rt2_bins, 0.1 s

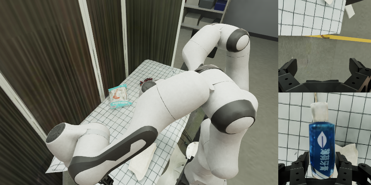R 367 210 168, 6 -3 -100, -99 -9 -6, 42. L 349 597 255, -33 -3 -94, -94 -13 33, 85. Camera 112 704 989, 36 -61 -70, -86 -51 0

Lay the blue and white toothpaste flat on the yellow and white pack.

0 125 133 127 127 127 128 158 128 128 128 128 128 128 0
